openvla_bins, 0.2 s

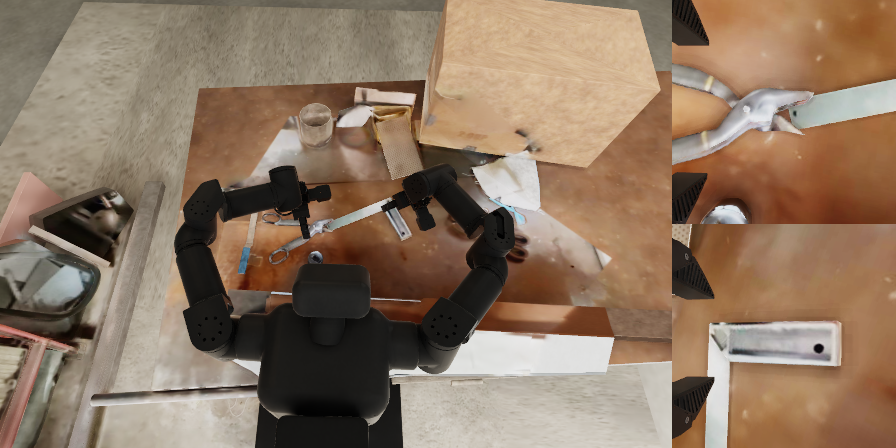R 223 -76 1445, -10 8 99, -91 39 -12, 74. L -116 -2 1429, 3 39 92, 20 90 -38, 108. Camera 1324, 0 -47 -88

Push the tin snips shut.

128 128 128 128 128 128 176 129 141 151 113 125 131 255
